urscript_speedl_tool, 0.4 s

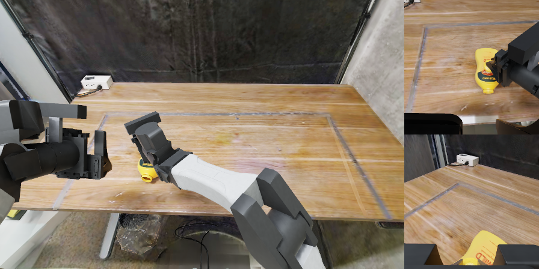R -189 529 438, -51 37 78, 83 -1 55, 18. L -267 411 283, 9 69 72, 99 -1 -11, 74. Camera 635, -1 73 69, 100 1 0

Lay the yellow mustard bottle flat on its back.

speedl(in_tool([-0.053, 0.002, 0.026, 0.00, 0.00, 0.00]), a=5) # right
rq_move(244) # right
speedl(in_tool([0.003, -0.002, -0.003, 0.01, 0.01, 0.00]), a=5) # left
rq_move(0) # left
